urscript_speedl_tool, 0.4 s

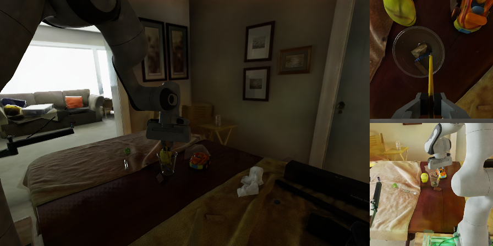R -77 323 734, -7 97 -23, 97 0 -26, 7. Camera 480, 0 27 96, 100 0 0

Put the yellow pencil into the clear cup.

speedl(in_tool([0.001, 0.000, -0.001, 0.00, 0.00, 0.00]), a=5)
rq_move(242)
